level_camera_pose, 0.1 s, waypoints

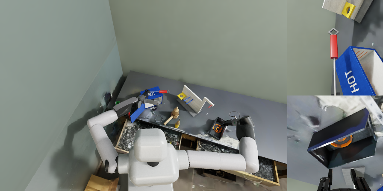R 652 1207 519, -17 90 39, -92 0 -40, 40. L 28 1103 780, 41 49 77, -7 86 -51, 5. Camera 1340, -2 83 56, 100 2 0
R663802380483590539408500460040 L507776445541549577493586449005

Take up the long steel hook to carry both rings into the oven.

R663802380483591539408500460040 L526771428564526572486597478000
